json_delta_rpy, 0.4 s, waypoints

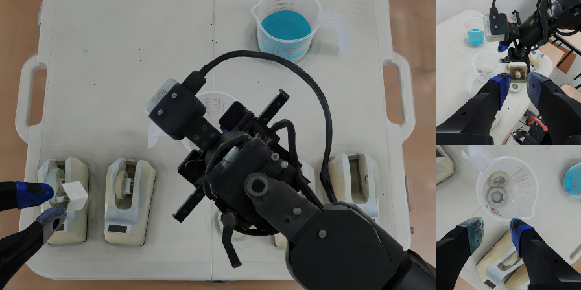R 335 7 148, 45 20 -87, 72 -65 22, 25. L 234 136 314, 49 -79 -37, -80 -58 18, 17. Camera 157 -10 733, 29 3 -96, 0 -100 -3

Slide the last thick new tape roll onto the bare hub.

{"right": {"position": {"x": -49.8, "y": -15.4, "z": -32.2}, "rotation": {"roll": 4.5, "pitch": 8.0, "yaw": 21.2}, "grip": 0.28}, "left": {"position": {"x": 0.1, "y": 0.0, "z": 0.0}, "grip": 0.00}}
